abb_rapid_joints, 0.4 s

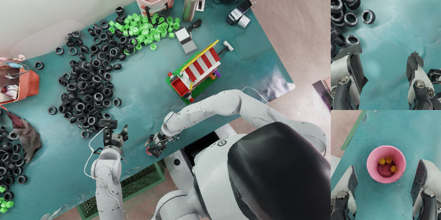R joints -20 -108 -44 -55 -23 -19 -7, 184 280 40, -31 76 -57, 93 38 0, 74. L joints 125 -24 -121 -125 22 -10 -47, 369 341 257, 56 -32 -76, -50 -87 0, 56. Camera 296 130 1265, 4 -2 -100, -48 -88 0
T_ROB_R: MoveAbsJ [-20.1,-107.5,-44.5,-55.4,-23.3,-19.2,-7.5], vmax, fine, tool0;
T_ROB_R: g_MoveTo 74.5;
T_ROB_L: MoveAbsJ [125.2,-24.5,-121.4,-125.3,22.2,-10.4,-47.2], vmax, fine, tool0;
T_ROB_L: g_MoveTo 55.6;

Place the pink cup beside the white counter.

T_ROB_R: MoveAbsJ [-24.3,-107.3,-40.2,-52.3,-28.4,-20.9,-5.2], vmax, fine, tool0;
T_ROB_L: g_MoveTo 56.5;
